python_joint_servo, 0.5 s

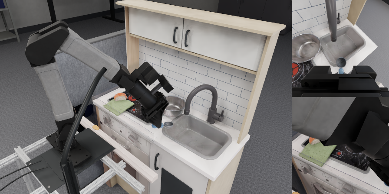R joints -28 84 41 -7 10 2, 283 -178 122, 49 -44 -76, -58 -81 10, 16. Camera -245 -619 682, 61 58 -54, 69 -73 0
arm.servo_j([-0.482, 1.462, 0.718, -0.128, 0.167, 0.039])
arm.gripper.move(0.016)

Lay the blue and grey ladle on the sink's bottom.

arm.servo_j([-0.694, 1.721, 0.976, -0.166, -0.130, -0.221])
arm.gripper.move(0.000)
